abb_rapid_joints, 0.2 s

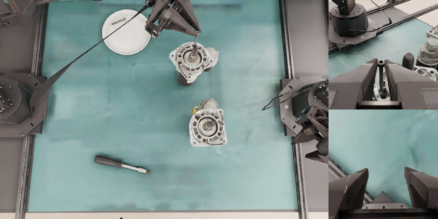R joints 46 -49 51 0 64 1, -139 -327 200, -29 30 -91, 71 70 1, 39. L joints 35 26 -4 -86 70 110, 146 -71 235, -61 -77 -18, -79 62 0, 7. Camera -164 13 799, 19 -2 -98, 1 -100 2
T_ROB_R: MoveAbsJ [46.1,-48.9,50.6,-0.3,63.5,1.1], vmax, fine, tool0;
T_ROB_R: g_MoveTo 38.9;
T_ROB_L: MoveAbsJ [35.3,25.8,-3.7,-86.2,70.3,110.4], vmax, fine, tool0;
T_ROB_L: g_MoveTo 6.7;

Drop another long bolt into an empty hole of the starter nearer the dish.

T_ROB_R: g_MoveTo 40.2;
T_ROB_L: MoveAbsJ [35.1,25.7,-2.9,-86.2,70.2,111.0], vmax, fine, tool0;
T_ROB_L: g_MoveTo 0.0;
